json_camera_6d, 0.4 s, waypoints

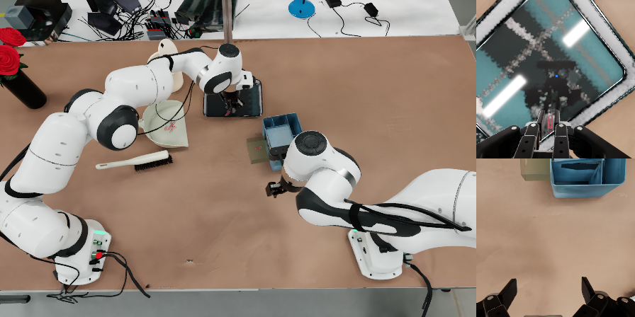R 163 113 997, 1 41 91, 98 -19 8, 88. L -31 -223 1323, -1 40 92, 76 60 -25, 17. Camera 1141, 0 -41 -91
{"right": {"position": [0.163, 0.113, 0.997], "rotation": [-0.203, -0.891, 0.406, 0.979, -0.188, 0.077], "gripper": 0.088}, "left": {"position": [-0.031, -0.223, 1.323], "rotation": [0.645, -0.697, 0.312, 0.764, 0.596, -0.247], "gripper": 0.017}}

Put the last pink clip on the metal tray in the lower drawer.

{"right": {"position": [0.163, 0.113, 0.997], "rotation": [-0.203, -0.890, 0.407, 0.979, -0.188, 0.077], "gripper": 0.089}, "left": {"position": [-0.037, -0.210, 1.338], "rotation": [0.645, -0.686, 0.336, 0.764, 0.589, -0.263], "gripper": 0.017}}
